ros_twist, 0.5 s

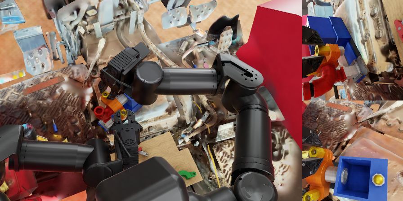R 508 -31 248, 20 28 -94, -85 -43 -31, 23. L 417 -60 229, 78 -15 -61, 26 96 10, 22. Camera 7 4 1167, 41 -16 -90, -38 -93 0

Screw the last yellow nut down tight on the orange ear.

right_twist: {linear: {x: 0.000, y: -0.001, z: 0.001}, angular: {x: 0.04, y: 0.05, z: -0.19}}
right_gripper: {position: 0.031}
left_twist: {linear: {x: 0.000, y: 0.000, z: 0.000}, angular: {x: 0.00, y: 0.00, z: 0.00}}
left_gripper: {position: 0.015}
